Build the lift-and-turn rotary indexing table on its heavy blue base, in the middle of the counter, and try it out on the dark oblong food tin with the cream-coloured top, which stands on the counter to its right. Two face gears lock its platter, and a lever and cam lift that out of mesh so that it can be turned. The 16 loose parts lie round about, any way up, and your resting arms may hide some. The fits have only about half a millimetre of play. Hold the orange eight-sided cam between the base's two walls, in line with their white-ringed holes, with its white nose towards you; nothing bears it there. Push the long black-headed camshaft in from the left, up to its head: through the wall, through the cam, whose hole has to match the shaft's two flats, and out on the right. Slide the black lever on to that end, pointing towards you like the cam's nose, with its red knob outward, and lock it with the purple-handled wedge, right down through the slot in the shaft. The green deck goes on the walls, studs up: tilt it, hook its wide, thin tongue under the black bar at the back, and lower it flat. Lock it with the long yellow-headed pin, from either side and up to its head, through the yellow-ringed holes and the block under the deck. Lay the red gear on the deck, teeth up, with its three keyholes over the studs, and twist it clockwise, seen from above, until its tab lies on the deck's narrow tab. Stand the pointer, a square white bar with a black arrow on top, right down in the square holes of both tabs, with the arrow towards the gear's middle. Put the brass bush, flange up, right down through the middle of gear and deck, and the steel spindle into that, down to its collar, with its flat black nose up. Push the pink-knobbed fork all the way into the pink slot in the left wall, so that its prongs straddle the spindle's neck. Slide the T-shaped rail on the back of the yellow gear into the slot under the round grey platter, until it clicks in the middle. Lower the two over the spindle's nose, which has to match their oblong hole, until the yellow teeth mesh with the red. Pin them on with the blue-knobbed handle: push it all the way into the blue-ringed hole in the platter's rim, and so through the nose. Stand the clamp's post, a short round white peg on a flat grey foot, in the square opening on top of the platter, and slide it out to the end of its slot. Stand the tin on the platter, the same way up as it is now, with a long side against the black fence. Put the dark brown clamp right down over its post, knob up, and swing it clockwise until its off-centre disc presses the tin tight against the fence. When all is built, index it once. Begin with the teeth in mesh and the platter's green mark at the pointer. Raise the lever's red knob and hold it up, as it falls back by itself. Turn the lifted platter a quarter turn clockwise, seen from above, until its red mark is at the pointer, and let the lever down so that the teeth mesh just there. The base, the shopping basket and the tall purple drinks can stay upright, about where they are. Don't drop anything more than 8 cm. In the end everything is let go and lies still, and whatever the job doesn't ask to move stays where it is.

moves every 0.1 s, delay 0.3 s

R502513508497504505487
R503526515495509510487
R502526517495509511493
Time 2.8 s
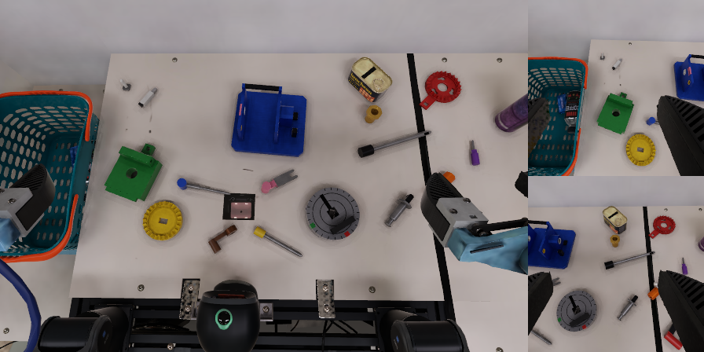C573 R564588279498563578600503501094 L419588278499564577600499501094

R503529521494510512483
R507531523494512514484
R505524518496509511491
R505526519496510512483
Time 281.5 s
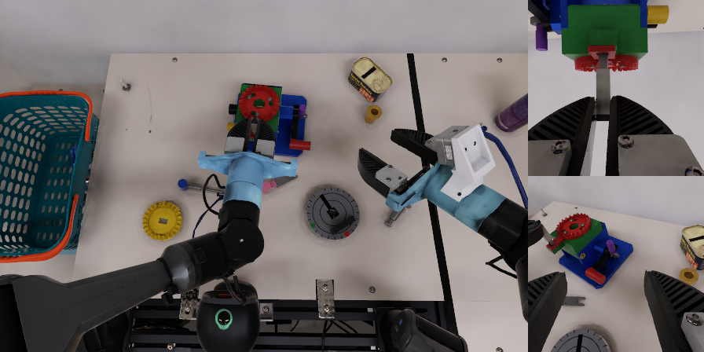C573 R548622306445543572583520552068 L496633317510536593401498512011

L495499501497498496490
L494499501497498495490
L496501501498499497490
L498502502499500499490
L499503502
L498504502
L496506503500499500490
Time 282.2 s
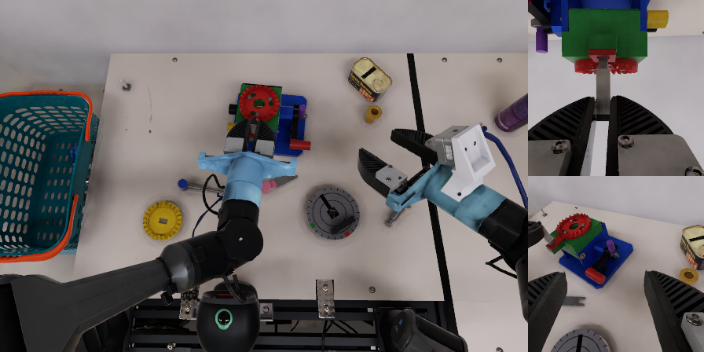C573 R548622306445543572583520552068 L496633317510537592401499511011

L496508503
L496509503
L496510502
L497512502
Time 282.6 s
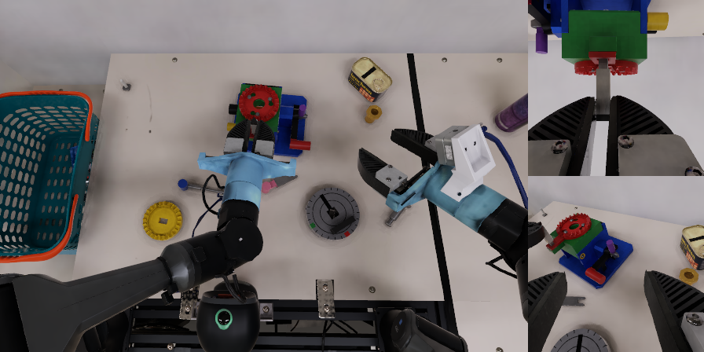C573 R548622306445543572583520552068 L496634317510537592401500511011

L497514502
L497517502
L499519500
L500521498498501502490
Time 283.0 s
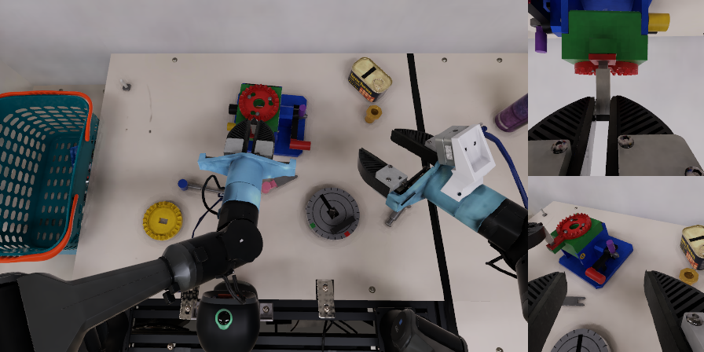C573 R548622306445543572583520552068 L496634318510535593401501510011

L500521497497501502490
L500524497496501502490
L500526497495501502490
L500528497495501502490
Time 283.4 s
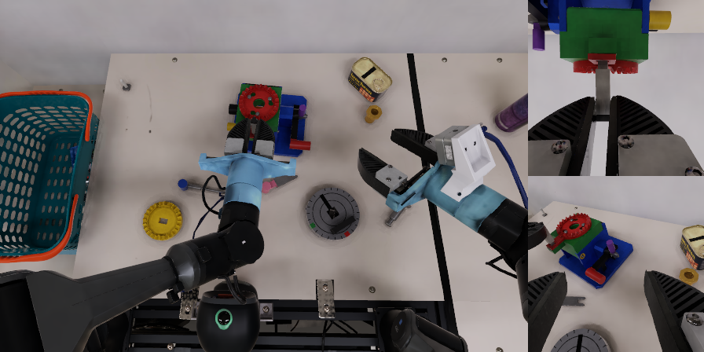C573 R548622306445543572583520552068 L496634318510533594400501510011

L501530497495502502490
L501528497495502501490
L501530497494501501490
L500500500500500500490
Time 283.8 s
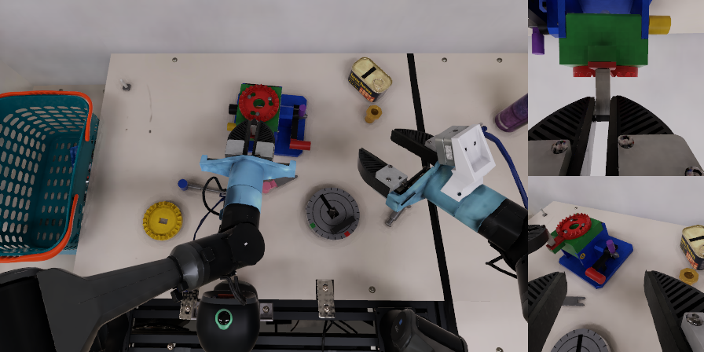C573 R548622306445543572583520552068 L496636318509531595400500510011

hold
L500503500
L499503500
L499503501498500500514
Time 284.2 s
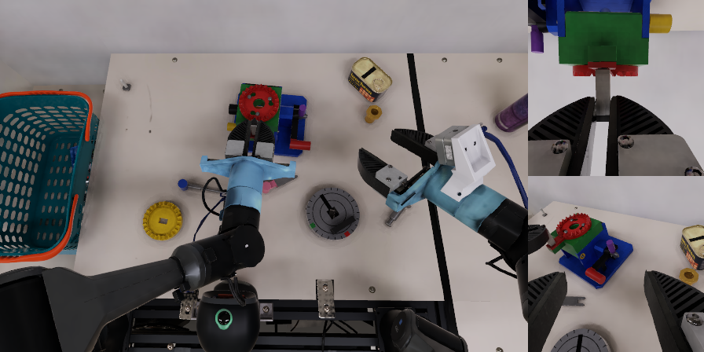C573 R548622306445543572583520552068 L496636318509529595400500510011

L499503501498500500509
L499503500498500500507
L499502500
hold
hold
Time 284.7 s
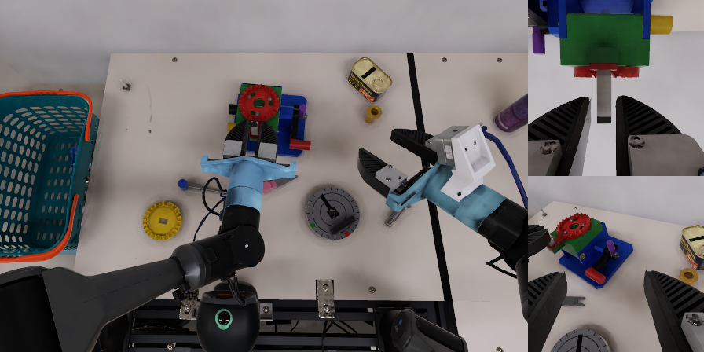C573 R548622306445543572583520552068 L496636318510530595401500510020

hold
hold
hold
hold
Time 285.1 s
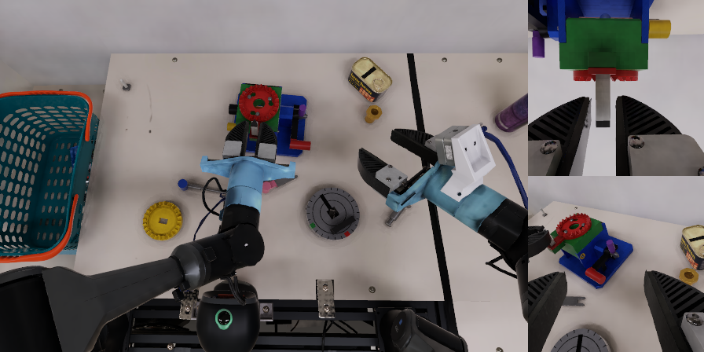C573 R548622306445543572583520552068 L496637318510531595401500510020

R506510510497497497488 L498496492
R512519520495494494488 L496494485499499499500
R517526527493491491493 L493492479498498499500
R513520520495493492500 L493492482
R513521520496493492500 L492492487498496498500
R514523523497492492500 L492492491497494496500
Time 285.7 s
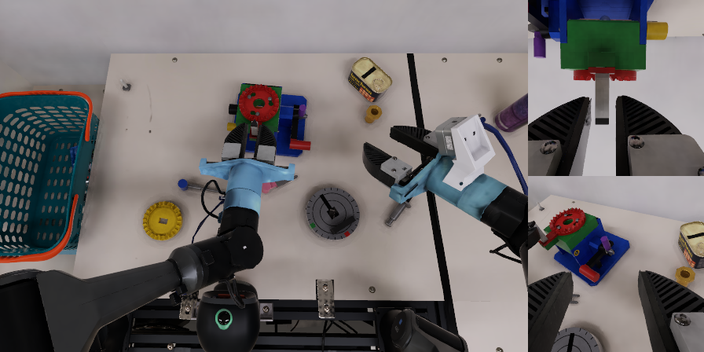C573 R551626310444547568582520554057 L495637316510532594400501510020

R518526528497491491500 L492491492496493495500
R514521522497493492500 L494490494497494495500
R514521522498492491500 L494491496496493494500
R515524524499491490500 L493493497495492492500
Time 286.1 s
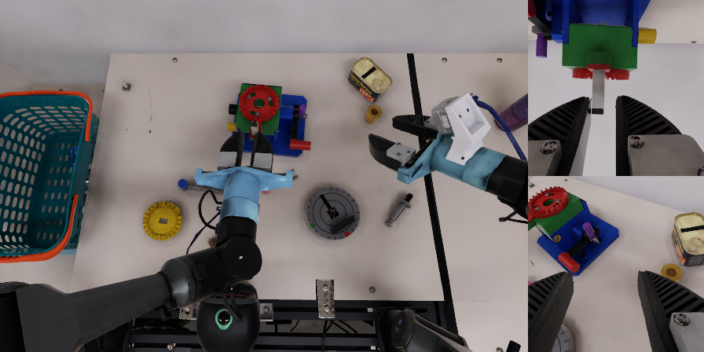C573 R555633318443555561579517559057 L493635312507536593400504506020

R518528528499490489500 L492495498493491491500
R513522521500492491500 L493495499495493493500
R514522521500492491500 L492495499495493493506
R515523524501491490500 L492495499494492492506
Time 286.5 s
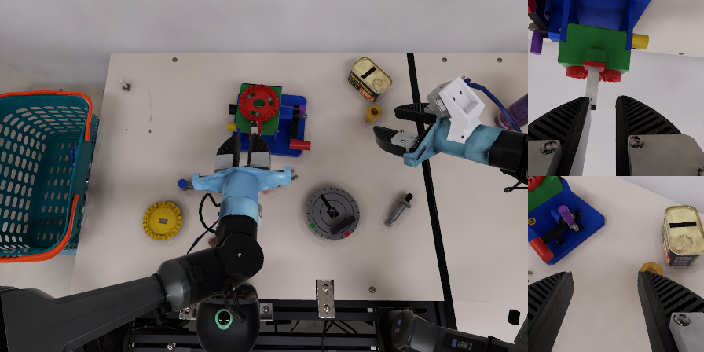C573 R560641326442561554574512566057 L492634311502542591401511498020

R518527529502489488500 L491495499493491491500
R513521520501492491500 L493495499495493493500
R506512510501495494500 L492496499493491491505
R501504504501498497500 L489496499491489488505
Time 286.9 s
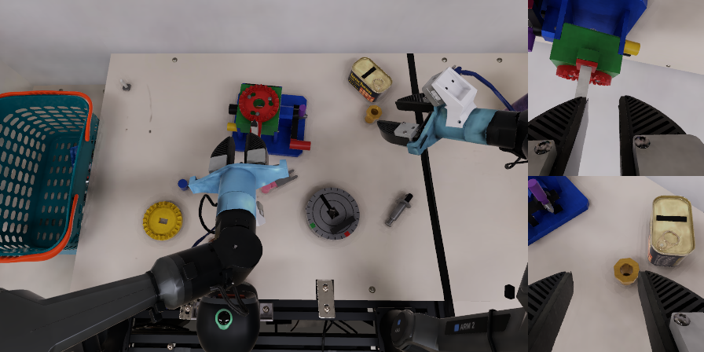C573 R565648334443567548568506573057 L489634310498548587402517488025

R500500502 L487494498488486485507
R500500502 L487494497487486484505
R500500502 L488494497487486483507
R500500502 L487495497487486483505
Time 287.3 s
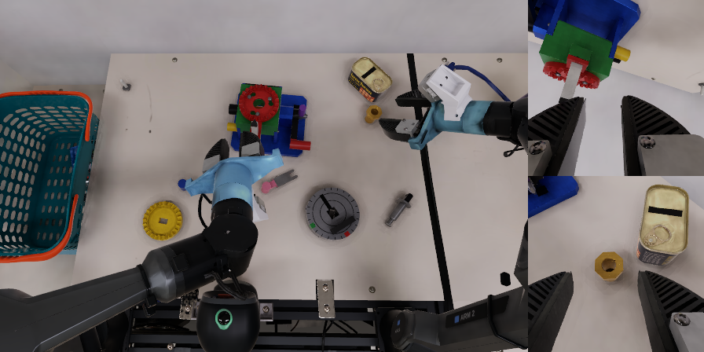C573 R567653337444569545564502577057 L486634311494557582406525475031

R500500502 L487495497488486483507
R501500502 L488495496488487483505
L489495496488487483508
L490494496488487482506
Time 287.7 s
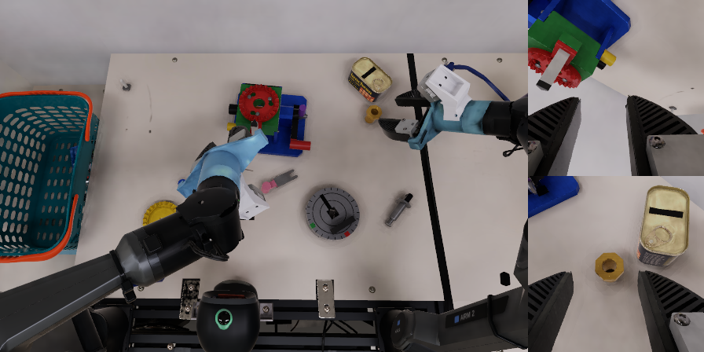C573 R567653337444569545564502577057 L481633310492568573416535458038

L490494496488487482508
L489494496489487482505
L489494496489487482507
L489494497489486482505
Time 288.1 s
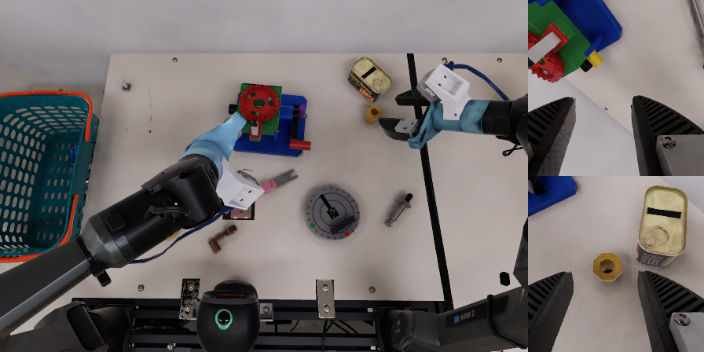C573 R567653338444570545564501577057 L476632310495580560433542439049

L490493497490486481508
L491493496490486481505
L491493496490487481508
L491493496491487480505
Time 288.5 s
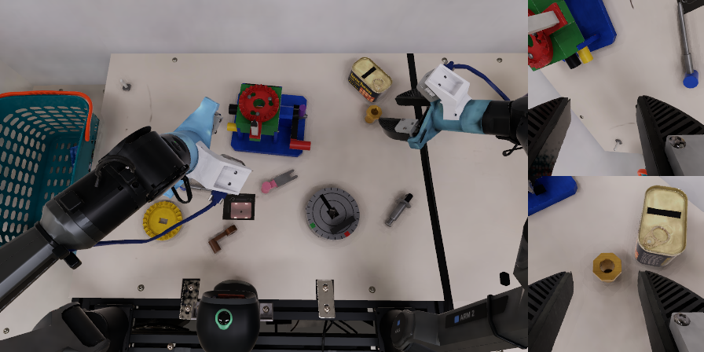C573 R567653338445570545564501577057 L470632310502587548452543424057

L491493496491486480506
L491494496492486480500
L491496495492486481500
L491497495492486481500
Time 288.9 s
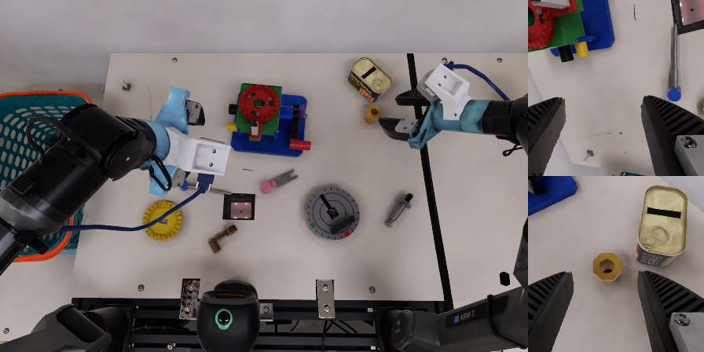C573 R567653338445570545564501577057 L466631309514591540474542413066

L492496496493485480500
L492495497494485480500
L492495497495485480500
L492494499495485480500
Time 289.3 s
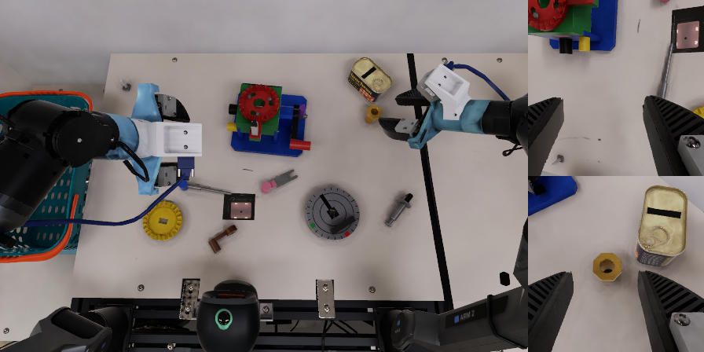C573 R567653338445570545564501577057 L461630308526590534498536407068

L492494499496484480500
L492494499497484480500
L492494499497483480500
L491494500498483480500
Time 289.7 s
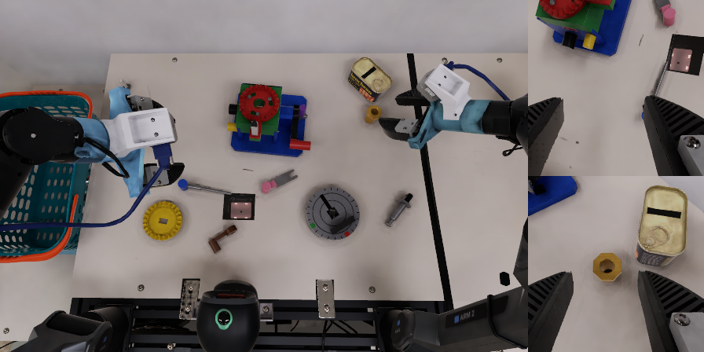C573 R567653338445570545564501577057 L457629307539586534521527406068

L491494501498483481500
L491494501499483481500
L491493501500483481500
L491493501500482481500
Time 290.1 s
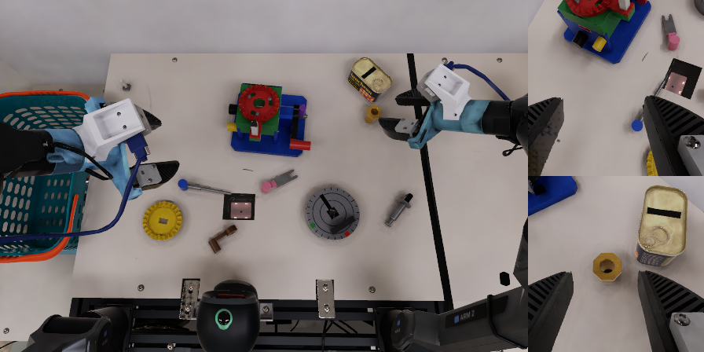C573 R567653338445570545564501577057 L453629306548579537540518410068

L490493501500482481500
L490493501501482481500
L490494501502483482500
L491494501502484484500
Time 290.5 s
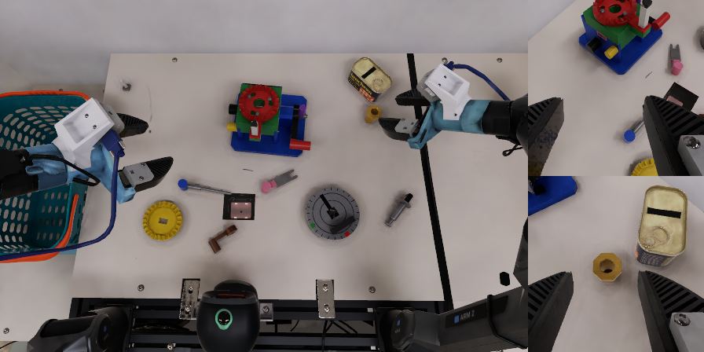C573 R567653338445570545564501577057 L450628306555570546559506420068

L492495501502487487500
L492495501502488488500
L492495501502488488500
L492495501502488488500
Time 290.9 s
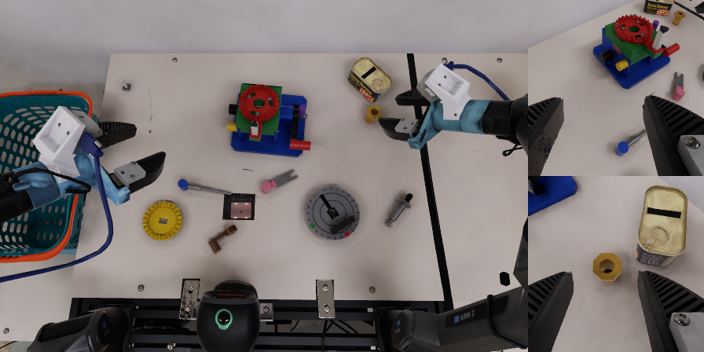C573 R567653338445570545564501577057 L446627305558558557573493432068

L494496501501491491500
L497498501501495495500
L499498500501498498500
hold
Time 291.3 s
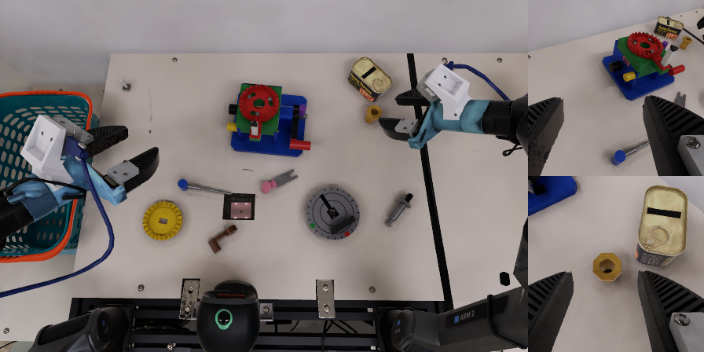C573 R567653338445570545564501577057 L443626305556550566581484444068

hold
hold
hold
hold
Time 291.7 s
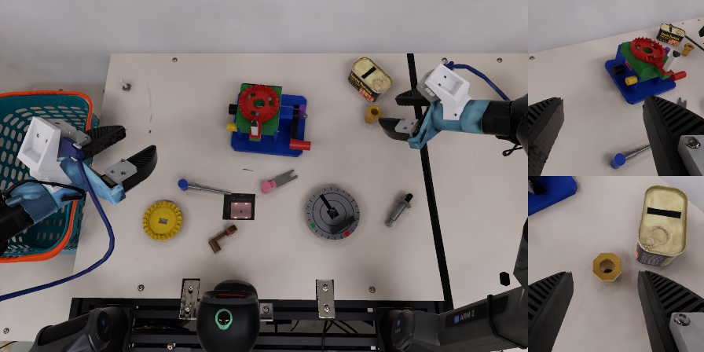C573 R567653338445570545564501577057 L442626306555548568582483445068

hold
hold
R494505505
R489510510500500501500
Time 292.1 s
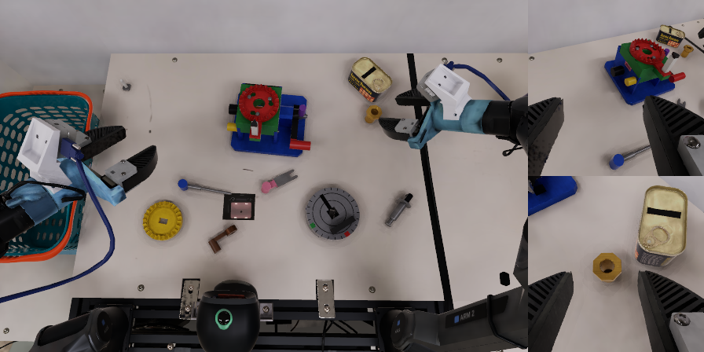C573 R567653338445570545564501577057 L443626305556547568582482446068

R486513513
R489510511
R492509509
R494507508
R495508507
